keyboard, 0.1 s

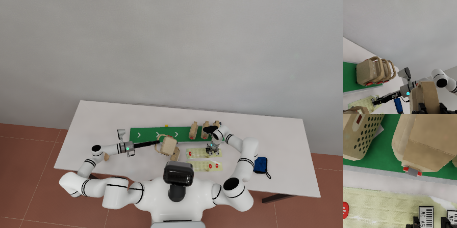R 256 1368 462, 2 100 1, 99 -2 15, 39. L -105 1089 426, 94 21 27, 29 -89 -34, 22. Camera 1398, -2 87 49, 100 2 0

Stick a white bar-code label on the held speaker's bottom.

R> f2 L> x22
